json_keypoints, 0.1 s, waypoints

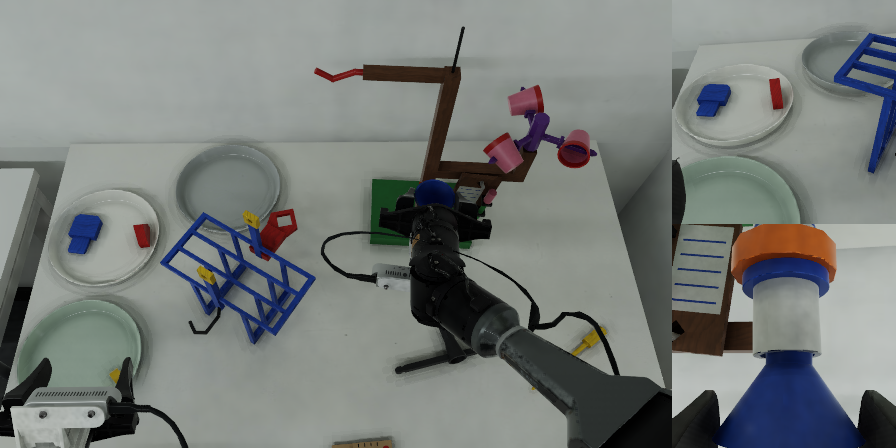R 438 -135 197, 86 -12 -50, 14 99 0, 57. L 192 301 208, 93 4 -35, 2 -100 -6, 88. Camera -12 5 912, 50 0 -87, 0 -100 0
{"right": {"points": [335.6, -120.8, 257.3, 432.8, -173.2, 196.7, 443.6, -97.3, 196.9]}, "left": {"points": [79.4, 296.3, 250.7, 192.6, 247.3, 204.9, 190.6, 354.9, 211.8]}}

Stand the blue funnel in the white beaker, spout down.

{"right": {"points": [335.3, -122.9, 250.3, 432.8, -171.8, 190.3, 443.4, -106.3, 190.7]}, "left": {"points": [79.2, 297.5, 250.8, 191.8, 246.8, 205.2, 190.9, 354.9, 211.3]}}
